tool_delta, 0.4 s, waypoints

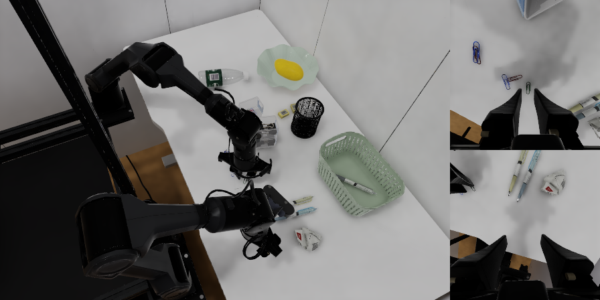R 67 775 267, 9 99 15, 66 5 -75, 64. L 52 856 468, 5 100 -3, 95 -5 -31, 22. Camera 883, -1 84 54, 100 1 0

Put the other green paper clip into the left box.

R500500500500500500501 L503501518502500500501
